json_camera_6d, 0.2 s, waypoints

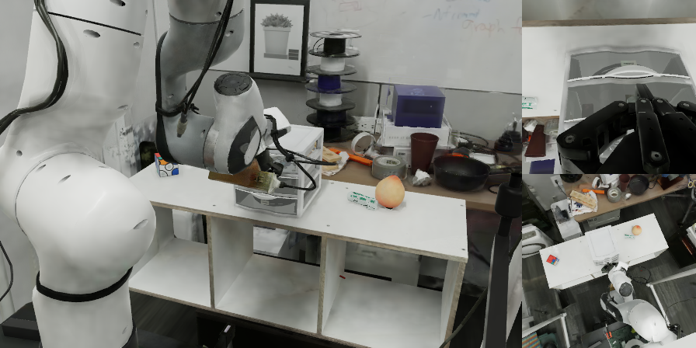R -1 20 1129, 14 53 84, -94 -19 28, 0. Camera 561, 0 -92 -40
{"arm": {"position": [-0.001, 0.020, 1.129], "rotation": [-0.311, 0.825, -0.471, -0.940, -0.194, 0.282], "gripper": 0.000}}

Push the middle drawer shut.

{"arm": {"position": [0.000, 0.017, 1.129], "rotation": [-0.312, 0.828, -0.467, -0.939, -0.195, 0.282], "gripper": 0.000}}
